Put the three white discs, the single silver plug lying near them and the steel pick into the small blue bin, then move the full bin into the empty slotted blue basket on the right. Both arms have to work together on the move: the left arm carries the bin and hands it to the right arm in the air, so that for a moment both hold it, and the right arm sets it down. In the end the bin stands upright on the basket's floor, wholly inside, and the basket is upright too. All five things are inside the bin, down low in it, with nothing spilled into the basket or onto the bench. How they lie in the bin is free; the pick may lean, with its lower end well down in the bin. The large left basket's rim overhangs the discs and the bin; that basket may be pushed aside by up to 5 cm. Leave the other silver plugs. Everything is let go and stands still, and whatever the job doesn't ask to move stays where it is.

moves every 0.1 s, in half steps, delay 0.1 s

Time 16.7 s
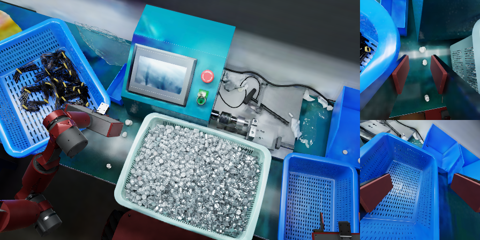C568 R613734273527561574593463497092e604738157 L444748350526590535592489462033e392739284

L490520472480456497500e517502494
L490520472480454497500e516502492
L490518472480454498500e517500494
L491516474483458500500e515500495
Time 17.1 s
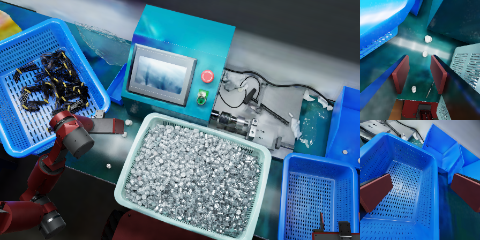C568 R613734273527561574593463497092e604738157 L441752344518595527598482498033e395740283

L492512477487462500500e513500495
L493508481489468500500e511500496
L495506485492478501500e509500497
L499504490496488501500e506500498
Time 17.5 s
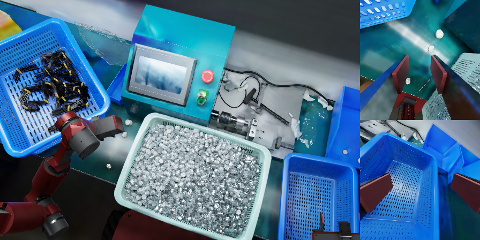C568 R613734273527561574593463497092e604738157 L439754340511597521595483526033e398740282

Le502500499
hold
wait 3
L499502498498496501500e500500500
L500506494496490501500e499500498
